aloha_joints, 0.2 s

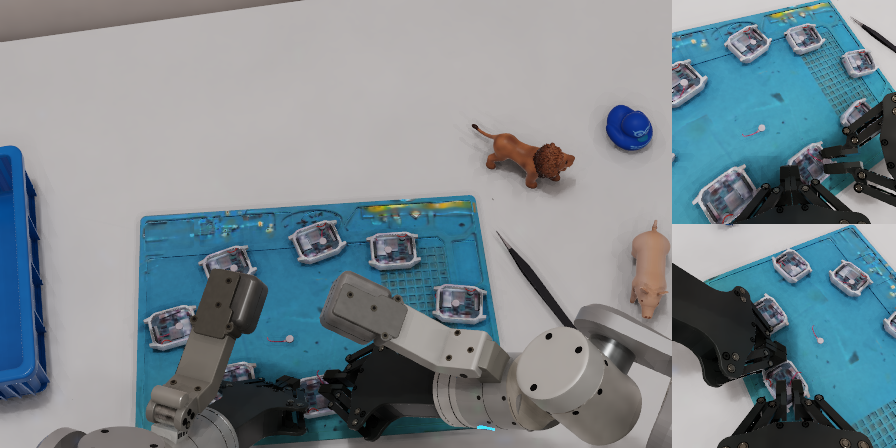R joints 29 28 -63 -83 28 29 15, 428 37 40, 34 65 -68, 89 -47 0, 6. L joints -6 26 31 -93 -40 43 -2, 438 73 24, 49 -50 -71, -47 -84 26, 0. Camera 126 76 911, 47 -7 -88, -14 -99 0
[-0.107, 0.449, 0.537, -1.621, -0.700, 0.755, -0.030, 0.00, 0.510, 0.485, -1.096, -1.452, 0.496, 0.508, 0.268, 0.08]

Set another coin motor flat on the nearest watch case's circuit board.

[-0.106, 0.450, 0.540, -1.620, -0.699, 0.756, -0.032, 0.00, 0.511, 0.457, -1.109, -1.396, 0.487, 0.479, 0.274, 0.04]
